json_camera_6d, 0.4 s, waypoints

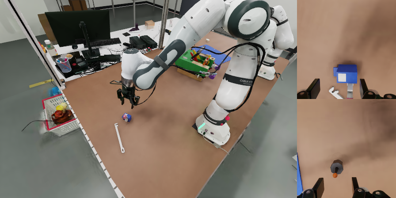R 512 -634 1485, -6 67 74, -87 33 -37, 48. L -133 40 813, -14 74 66, 92 35 -19, 66. Camera 752, 7 -67 -74
{"right": {"position": [0.512, -0.634, 1.485], "rotation": [0.493, 0.663, -0.563, -0.868, 0.330, -0.370], "gripper": 0.048}, "left": {"position": [-0.133, 0.040, 0.813], "rotation": [0.376, -0.579, 0.724, 0.915, 0.353, -0.193], "gripper": 0.066}}

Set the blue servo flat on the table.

{"right": {"position": [0.513, -0.633, 1.485], "rotation": [0.491, 0.663, -0.564, -0.869, 0.329, -0.370], "gripper": 0.048}, "left": {"position": [-0.121, 0.058, 0.803], "rotation": [0.402, -0.566, 0.720, 0.908, 0.347, -0.235], "gripper": 0.066}}
